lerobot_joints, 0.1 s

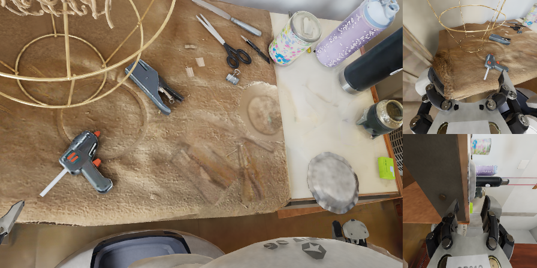R joints 24 70 -75 -91 -142 57 -20, 154 -402 6, 100 1 0, 0 0 100, 52. L joints 155 -83 -120 -130 68 -36 4, 251 339 154, 92 -28 -27, -29 -96 1, 126. Camera 148 188 719, 30 -32 -90, -10 -95 30
{"right_j1.pos": 24.2, "right_j2.pos": 69.8, "right_j3.pos": -74.9, "right_j4.pos": -90.9, "right_j5.pos": -142.4, "right_j6.pos": 56.6, "right_j7.pos": -20.0, "right_grip.pos": 41, "left_j1.pos": 154.6, "left_j2.pos": -83.0, "left_j3.pos": -120.5, "left_j4.pos": -129.8, "left_j5.pos": 68.1, "left_j6.pos": -35.5, "left_j7.pos": 4.4, "left_grip.pos": 100}

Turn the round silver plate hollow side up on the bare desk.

{"right_j1.pos": 26.0, "right_j2.pos": 69.7, "right_j3.pos": -74.4, "right_j4.pos": -92.1, "right_j5.pos": -143.9, "right_j6.pos": 53.8, "right_j7.pos": -18.6, "right_grip.pos": 40, "left_j1.pos": 154.6, "left_j2.pos": -83.0, "left_j3.pos": -120.5, "left_j4.pos": -129.8, "left_j5.pos": 68.1, "left_j6.pos": -35.5, "left_j7.pos": 4.4, "left_grip.pos": 100}
